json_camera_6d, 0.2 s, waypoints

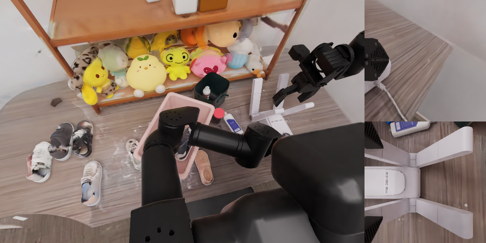R 443 -74 727, 0 46 89, 98 -18 10, 107. L 481 102 723, 76 1 65, -31 88 35, 0. Camera 781, 0 -47 -88
{"right": {"position": [0.443, -0.074, 0.727], "rotation": [-0.203, -0.868, 0.454, 0.979, -0.178, 0.097], "gripper": 0.107}, "left": {"position": [0.481, 0.102, 0.723], "rotation": [0.567, 0.474, -0.674, -0.315, 0.881, 0.354], "gripper": 0.000}}

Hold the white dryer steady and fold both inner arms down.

{"right": {"position": [0.443, -0.074, 0.727], "rotation": [-0.203, -0.868, 0.454, 0.979, -0.178, 0.097], "gripper": 0.108}, "left": {"position": [0.482, 0.109, 0.733], "rotation": [0.566, 0.473, -0.676, -0.315, 0.881, 0.354], "gripper": 0.000}}
